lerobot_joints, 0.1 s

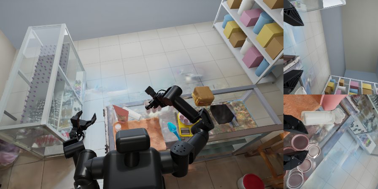R joints -60 -44 48 -106 -69 79 0, 511 -125 121, 33 37 -87, 74 -67 0, 43. L joints 13 7 27 -128 5 35 -39, 480 337 138, 93 -26 -27, -27 -96 0, 103. Camera -176 -46 1328, 55 -2 -84, -6 -100 -1
{"right_j1.pos": -59.7, "right_j2.pos": -44.3, "right_j3.pos": 48.0, "right_j4.pos": -105.6, "right_j5.pos": -69.3, "right_j6.pos": 79.2, "right_j7.pos": 0.4, "right_grip.pos": 42, "left_j1.pos": 13.4, "left_j2.pos": 6.8, "left_j3.pos": 27.3, "left_j4.pos": -127.8, "left_j5.pos": 5.2, "left_j6.pos": 34.7, "left_j7.pos": -38.8, "left_grip.pos": 100}

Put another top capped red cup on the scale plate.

{"right_j1.pos": -62.5, "right_j2.pos": -47.1, "right_j3.pos": 50.3, "right_j4.pos": -106.0, "right_j5.pos": -75.1, "right_j6.pos": 77.5, "right_j7.pos": -2.9, "right_grip.pos": 39, "left_j1.pos": 13.4, "left_j2.pos": 6.8, "left_j3.pos": 27.3, "left_j4.pos": -127.8, "left_j5.pos": 5.2, "left_j6.pos": 34.7, "left_j7.pos": -38.8, "left_grip.pos": 100}
